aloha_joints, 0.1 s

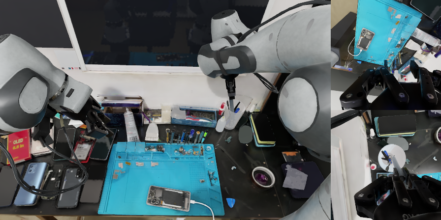R joints -5 11 11 -113 -23 119 -65, 579 -316 217, -3 -31 -95, -99 11 0, 16. L joints -18 -44 0 -160 -26 129 69, 339 127 305, 15 -41 -90, 94 33 0, 50. Camera -51 -39 827, 66 -1 -75, 1 -100 2
[-0.310, -0.764, 0.008, -2.784, -0.455, 2.246, 1.200, 0.58, -0.081, 0.199, 0.188, -1.977, -0.404, 2.070, -1.130, 0.18]

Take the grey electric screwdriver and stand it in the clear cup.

[-0.310, -0.764, 0.008, -2.784, -0.455, 2.246, 1.200, 0.57, -0.079, 0.218, 0.184, -1.997, -0.419, 2.109, -1.108, 0.00]
